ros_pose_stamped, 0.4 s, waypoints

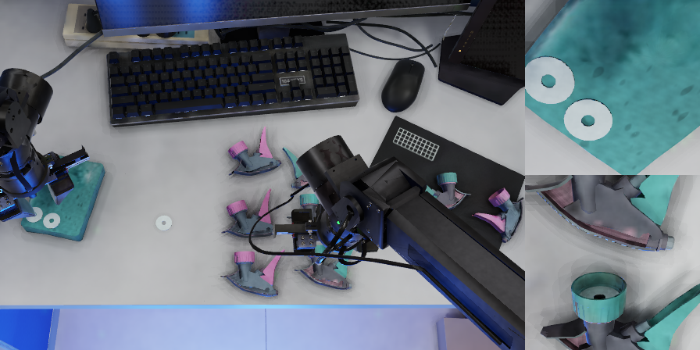R 266 -168 94, 18 2 -98, 3 -100 -2, 44. L 324 237 89, -1 0 -100, 49 -87 0, 32. Camera -8 -12 870, 43 -8 -90, -3 -100 7
right_pose: {position: {x: 0.2662, y: -0.1682, z: 0.0941}, orientation: {x: -0.996, y: -0.015, z: -0.089, w: 0.010}}
right_gripper: {position: 0.0436}
left_pose: {position: {x: 0.3237, y: 0.2368, z: 0.0888}, orientation: {x: -0.967, y: -0.254, z: 0.004, w: 0.001}}
left_gripper: {position: 0.0316}

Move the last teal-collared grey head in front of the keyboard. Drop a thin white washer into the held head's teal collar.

right_pose: {position: {x: 0.3292, y: -0.3098, z: 0.1078}, orientation: {x: -0.996, y: -0.015, z: -0.087, w: 0.007}}
right_gripper: {position: 0.0447}
left_pose: {position: {x: 0.3237, y: 0.2368, z: 0.0887}, orientation: {x: -0.967, y: -0.254, z: 0.004, w: 0.002}}
left_gripper: {position: 0.0320}
